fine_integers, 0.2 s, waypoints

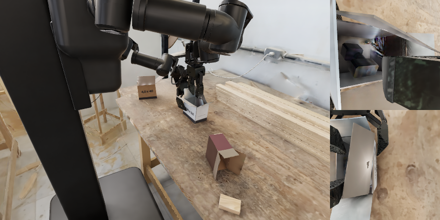R 405 -22 135, 7 -1 -100, -1 -100 1, 44. L 417 1 27, -1 -76 -65, -100 1 0, 83. Camera -114 -754 576, 37 78 -51, 90 -43 0
40496,-2230,13502,31333,-98,1055,4429,41730,97,2747,16975,-17078,7832,8250

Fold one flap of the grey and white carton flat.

42871,-2195,15176,31343,-109,1193,3200,41756,92,2756,16995,-17082,7837,7026
